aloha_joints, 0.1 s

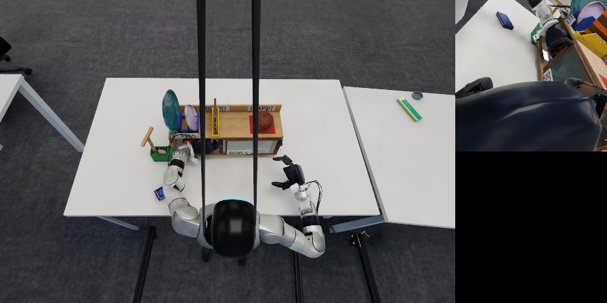R joints 29 -64 -5 -16 24 -20 -1, 246 -179 159, 18 94 -30, 81 3 58, 89, tips -24 29 118, -27 133 118, -53 46 56. L joints -44 31 -52 57 94 -16 61, 428 118 61, 74 -4 -67, -3 -100 2, 60, tips 13 48 125, 17 124 124, 51 52 62. Camera -139 14 1049, 46 0 -89, 4 -100 2
[-0.772, 0.540, -0.912, 0.998, 1.649, -0.282, 1.072, 0.64, 0.013, 0.048, 0.125, 0.017, 0.124, 0.124, 0.051, 0.052, 0.062, 0.513, -1.109, -0.086, -0.283, 0.412, -0.348, -0.011, 0.94, -0.024, 0.029, 0.118, -0.027, 0.133, 0.118, -0.053, 0.046, 0.056]

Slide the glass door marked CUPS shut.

[-0.780, 0.537, -0.911, 1.011, 1.647, -0.285, 1.082, 0.72, 0.013, 0.049, 0.125, 0.017, 0.124, 0.124, 0.051, 0.052, 0.062, 0.513, -1.109, -0.086, -0.283, 0.412, -0.348, -0.011, 1.00, -0.024, 0.030, 0.118, -0.027, 0.133, 0.119, -0.053, 0.046, 0.056]
